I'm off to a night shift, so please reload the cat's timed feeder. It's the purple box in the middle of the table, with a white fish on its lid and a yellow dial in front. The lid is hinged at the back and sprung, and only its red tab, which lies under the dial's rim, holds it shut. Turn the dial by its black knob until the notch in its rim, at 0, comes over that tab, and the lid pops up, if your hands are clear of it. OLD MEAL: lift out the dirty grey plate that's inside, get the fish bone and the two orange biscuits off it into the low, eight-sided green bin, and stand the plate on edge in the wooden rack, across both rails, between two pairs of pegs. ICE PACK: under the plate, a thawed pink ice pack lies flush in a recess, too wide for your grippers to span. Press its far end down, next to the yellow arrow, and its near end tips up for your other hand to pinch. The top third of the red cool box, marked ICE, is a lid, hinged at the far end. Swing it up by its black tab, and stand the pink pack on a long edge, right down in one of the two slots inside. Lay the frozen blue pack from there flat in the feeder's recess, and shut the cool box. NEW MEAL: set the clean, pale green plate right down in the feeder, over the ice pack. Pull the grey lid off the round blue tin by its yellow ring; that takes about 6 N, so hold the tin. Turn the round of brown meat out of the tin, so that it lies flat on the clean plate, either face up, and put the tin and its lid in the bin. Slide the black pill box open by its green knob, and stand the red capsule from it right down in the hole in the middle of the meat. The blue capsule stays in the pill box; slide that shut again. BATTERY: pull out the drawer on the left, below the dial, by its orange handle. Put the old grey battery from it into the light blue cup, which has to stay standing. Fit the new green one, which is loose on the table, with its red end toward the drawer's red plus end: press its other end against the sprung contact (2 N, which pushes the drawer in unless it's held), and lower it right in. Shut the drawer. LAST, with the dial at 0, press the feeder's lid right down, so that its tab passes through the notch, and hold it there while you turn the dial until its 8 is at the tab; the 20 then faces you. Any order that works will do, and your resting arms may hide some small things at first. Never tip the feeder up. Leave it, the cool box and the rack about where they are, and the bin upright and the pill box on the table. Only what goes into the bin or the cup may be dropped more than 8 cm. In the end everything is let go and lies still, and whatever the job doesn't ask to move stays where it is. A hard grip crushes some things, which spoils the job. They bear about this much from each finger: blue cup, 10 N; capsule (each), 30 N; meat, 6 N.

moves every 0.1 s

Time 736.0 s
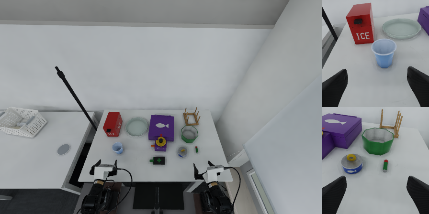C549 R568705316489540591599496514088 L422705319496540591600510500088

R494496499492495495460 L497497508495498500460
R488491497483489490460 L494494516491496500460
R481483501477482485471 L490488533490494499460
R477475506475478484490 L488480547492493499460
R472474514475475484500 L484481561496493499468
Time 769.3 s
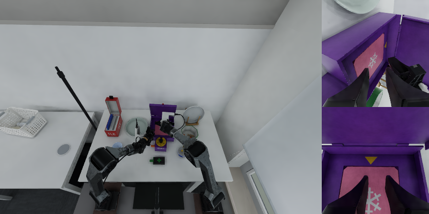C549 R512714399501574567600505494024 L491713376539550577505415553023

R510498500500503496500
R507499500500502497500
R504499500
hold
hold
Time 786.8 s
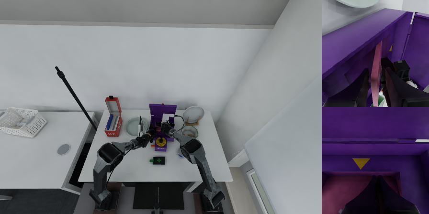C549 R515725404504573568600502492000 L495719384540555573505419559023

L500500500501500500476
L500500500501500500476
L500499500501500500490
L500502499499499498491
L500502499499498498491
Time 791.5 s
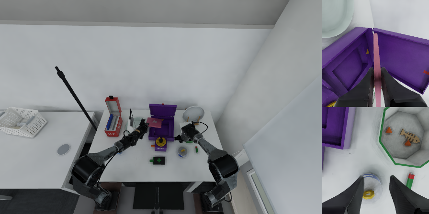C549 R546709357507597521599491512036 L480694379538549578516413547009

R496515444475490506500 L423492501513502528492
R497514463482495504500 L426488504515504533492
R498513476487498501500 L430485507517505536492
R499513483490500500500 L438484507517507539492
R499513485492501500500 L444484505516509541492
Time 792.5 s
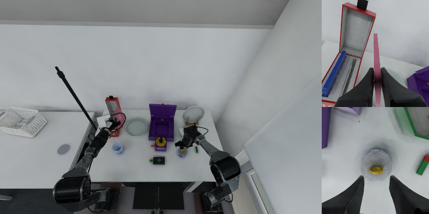C549 R545712344500600502598500521036 L422680381505540592596473507009

R500503498 L458481508506508538492
L474495512506508525492
L489514512504507513492
L495533509501503504492
L494539505499498499492
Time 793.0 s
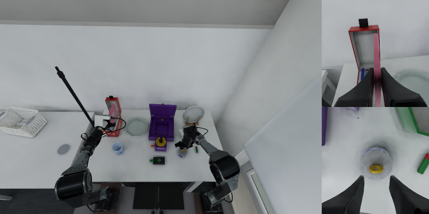C549 R545713344500600500598500521036 L414677384504532595600504494009

L494530503499496497492
L495519503499497496492
L497511503499498495492
L500509503499499495492
L500509503499499495492
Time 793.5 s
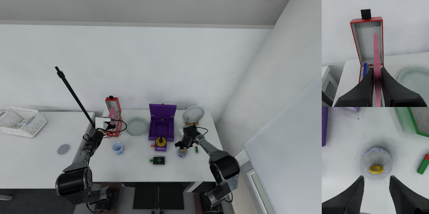C549 R545713344500600500598500521036 L412683383501533594600506497009

L500509503499499495492
L500508502499499496492
L500505501500499497492
L500503500
hold
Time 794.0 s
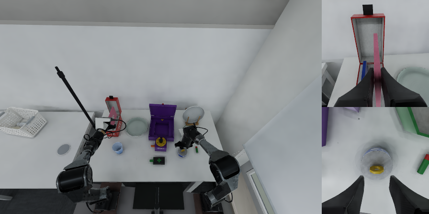C549 R545713344500600500598500521036 L412685384501534594600501498009

hold
hold
hold
L501503500
L501506500
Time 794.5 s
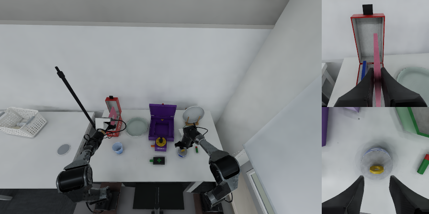C549 R545713344500600500598500521036 L412685384501534594600501498009

L501508500
L501509501
L501508501
L501508501
L502506501
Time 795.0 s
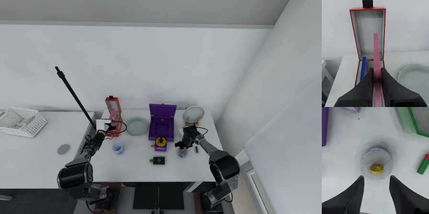C549 R545713344500600500598500521036 L412689384501534594600501498009

L502506500
L501508500
L501508500
L501507500
L501507500
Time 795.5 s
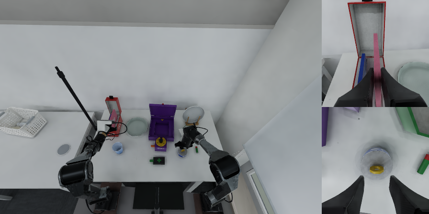C549 R545713344500600500598500521036 L412693384501535594600501498009

L501507500
L501507501
L501507501
L501507500
L501507500502500501492
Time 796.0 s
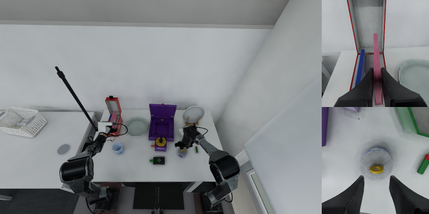C549 R545713344500600500598500521036 L412697384501535594600501498009

L501506500
L501506500
L501506500
L501506500
L501506500
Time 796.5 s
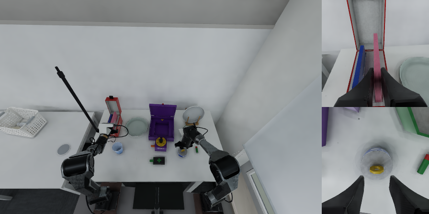C549 R545713344500600500598500521036 L412700384501534594600501499009

L501506500
L501506500
L501506500
L501506500
L501506500
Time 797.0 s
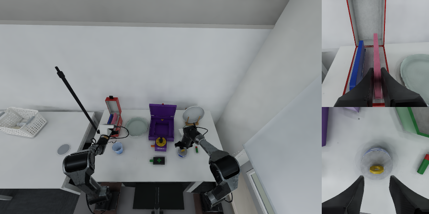C549 R545713344500600500598500521036 L412704384501534594600501499009

L501505500
L501505500
L501505500
L501505500
L501506500
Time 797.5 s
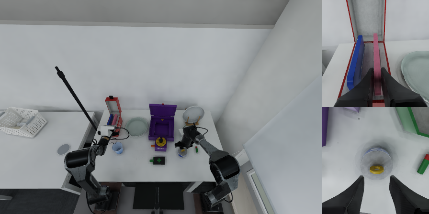C549 R545713344500600500598500521036 L412707384501534594600501499009

L501505500
L501502500
hold
hold
hold
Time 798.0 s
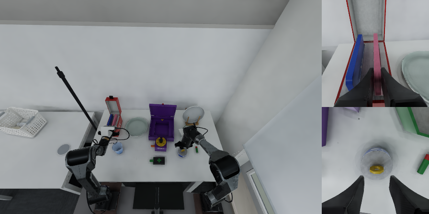C549 R545713344500600500598500521036 L412708384501533594600501499009

hold
L501501499500500500516
L501501499500500500516
L501501499500500500511
L501502499
L501502499
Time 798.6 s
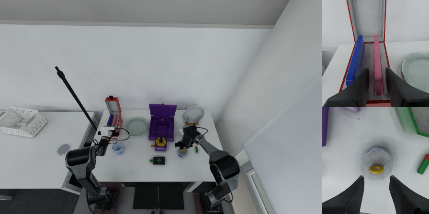C549 R545713344500600500598500521036 L412708384501532595600501499023

L501502499
L501502489498501500500
L501501479497501500500
L489497476497499500500
L477494479498498499500
L472494490498499499500
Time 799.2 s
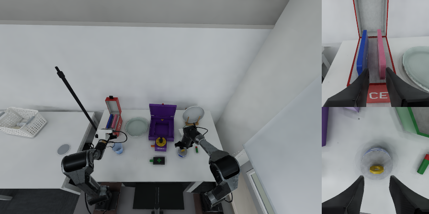C549 R545713344500600500598500521036 L408708377500535594600502499023

L474496499498501499500
L484497503
L491497503
L496501502
L496502501
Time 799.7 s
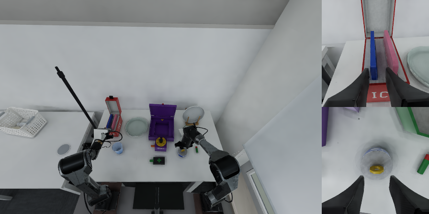C549 R545713344500600500598500521036 L404706377502535594600501497023

L496501502
L495501501
L496501501
L497501501
hold
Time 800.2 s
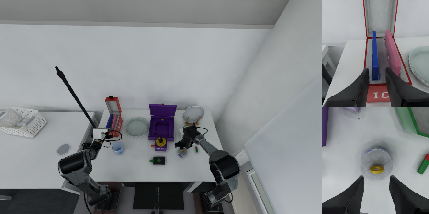C549 R545713344500600500598500521036 L404706377502536593600501498023

hold
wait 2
L500501507
L499503515
L499504519
L501505520
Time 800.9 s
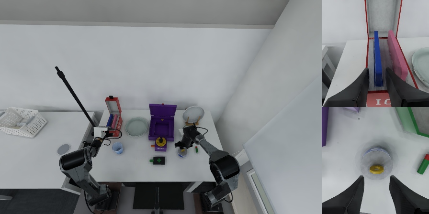C549 R545713344500600500598500521036 L403708381502536593600501498023

L501503513
L501500507
L501498502
L502497501
L502497501
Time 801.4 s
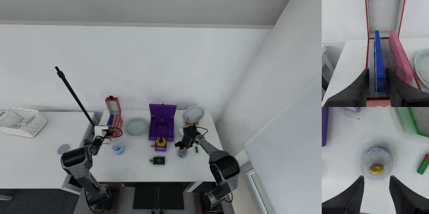C549 R545713344500600500598500521036 L402709384501537593600500499023

L502497501
L502497501
L501497501
L501498500
L500498500
L500498500
L500498500
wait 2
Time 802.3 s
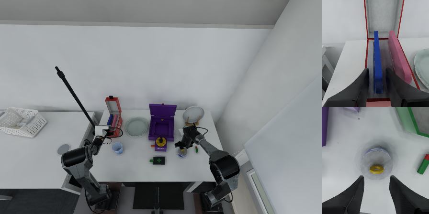C549 R545713344500600500598500521036 L403709384501536593600500498023

L500498500501500500476
L500499500501500500476
L500499500501500500491
L500499500501500500492
L500499500501500500492
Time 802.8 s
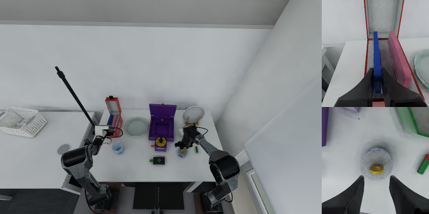C549 R545713344500600500598500521036 L403709384501536593600501498009

L501499500501500500492
hold
hold
hold
hold
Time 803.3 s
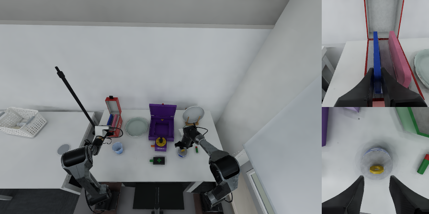C549 R545713344500600500598500521036 L403709384501536593600501499009

L501488502502500499492
L501478503503501499492
L502467503503501499492
L502461504504501499492
L501454503502501499492
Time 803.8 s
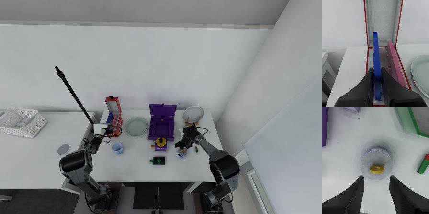C549 R545713344500600500598500521036 L403701384502534594600500498009

L501447503501501499492
L500442501499500499492
L499443500
L496452499498498500492
L492463497497496500492
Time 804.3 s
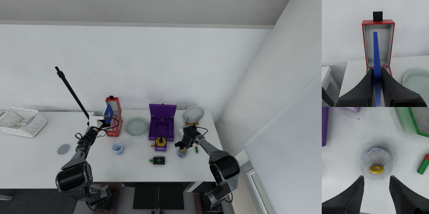C549 R545713344500600500598500521036 L405681385505533594600500495009

L488481497497494500492
L486492499497493500492
L484498500498493501492
L483499500498493501492
L483499500499493501492
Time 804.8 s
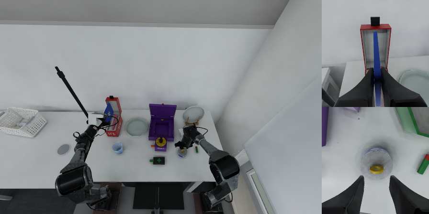C549 R545713344500600500598500521036 L406677385506535593600499494009

L484498501499493501492
L486498501499493501492
L489499500499495500492
L493500500500497500492
L497500500
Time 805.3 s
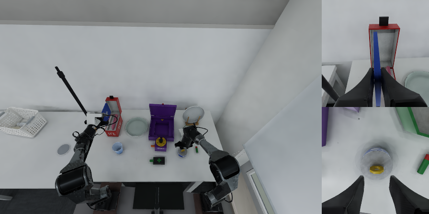C549 R545713344500600500598500521036 L402677385501536593600500500009

hold
hold
hold
hold
L514492492503498493492
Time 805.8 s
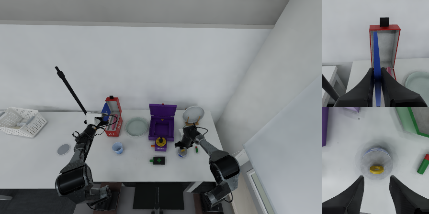C549 R545713344500600500598500521036 L402676385500535594600500500009

L527483484506495486492
L548490483504495473492
L563503486501498464492
L572516494498501458492
L575521500496503456492
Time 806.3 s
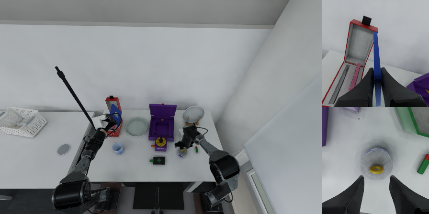C549 R545713344500600500598500521036 L420674380505531595594466507009

L576522503494503457492
L576523504492503458492
L576528501488501460492
L575530499486500461492
L576526498485499464492
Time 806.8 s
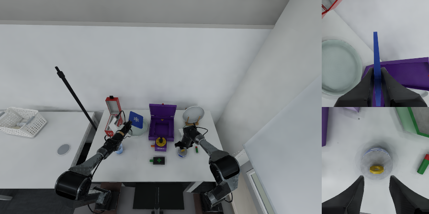C549 R545713344500600500598500521036 L450686378523540589558421520009

L577519499487498466492
L578511499489497468492
L578508499490497471492
L568511496491497477492
L559515494491497482492
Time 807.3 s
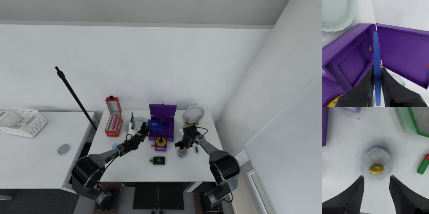C549 R545713344500600500598500521036 L482697375537549579516413546009

L542515493493497488492
L530513494495497493492
L516504498500499497492
L507497502504500500492
L503492504506501502492
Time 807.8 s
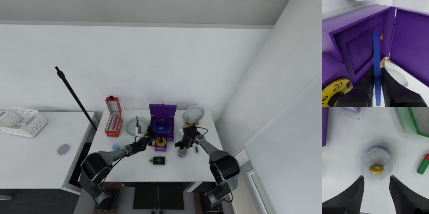C549 R545713344500600500598500521036 L494704371539554574502419558009

L502491504507502502492
L503492503506502503492
L503492503506502503492
L502494502505503503492
L502495502504502502492
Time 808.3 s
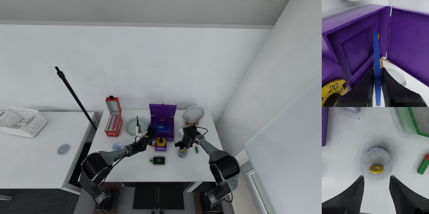C549 R545713344500600500598500521036 L494702372539552576504416555009

L501497501
hold
hold
hold
hold
L501509507
